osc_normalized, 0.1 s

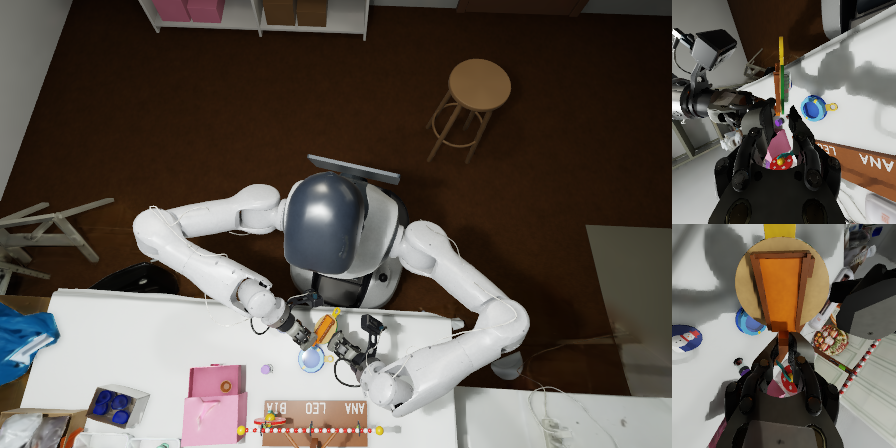R 325 -4 168, 28 63 -72, 35 63 69, 13. L 302 73 205, -35 -64 -68, 11 70 -71, 16. Camera 328 77 1340, -31 -8 -95, -25 97 0

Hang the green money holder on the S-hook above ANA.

[0.000, 0.000, 0.000, 0.000, 0.000, 0.000, 1.00, -0.007, -0.009, -0.012, 0.000, 0.000, 0.000, 0.71]
